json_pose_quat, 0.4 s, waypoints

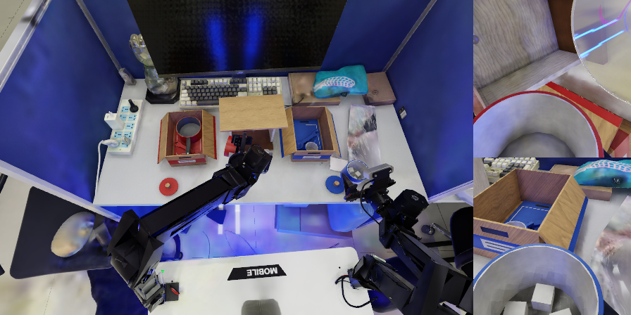R 303 -344 110, 92 24 -31, 26 -97 0, 70. L 405 35 151, 83 7 -56, -56 26 -79, 70. Camera 36 48 833, 44 -2 -90, -7 -100 -2
{"right": {"position": [0.303, -0.344, 0.110], "rotation": [0.077, -0.802, -0.103, -0.583], "gripper": 0.070}, "left": {"position": [0.405, 0.035, 0.151], "rotation": [0.392, -0.550, 0.691, -0.258], "gripper": 0.070}}

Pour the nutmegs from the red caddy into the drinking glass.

{"right": {"position": [0.303, -0.344, 0.109], "rotation": [0.077, -0.803, -0.103, -0.582], "gripper": 0.056}, "left": {"position": [0.402, 0.069, 0.147], "rotation": [0.163, -0.671, 0.604, -0.399], "gripper": 0.056}}
